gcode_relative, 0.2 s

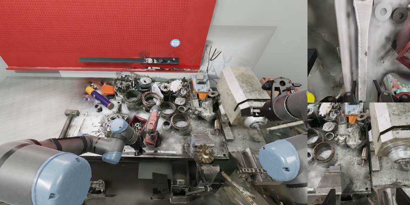R 375 -412 441, 51 -1 -86, 1 -100 1, 87. L 399 51 40, 10 -34 -94, 99 2 10, 28. Camera -52 -24 959, 67 3 -74, 5 -100 1

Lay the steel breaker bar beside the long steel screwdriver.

T1 G91 G1 X0.0 Y0.0 Z0.0 A0.0 B0.0 C0.0 S87.1
T2 G91 G1 X0.3 Y-1.7 Z-6.0
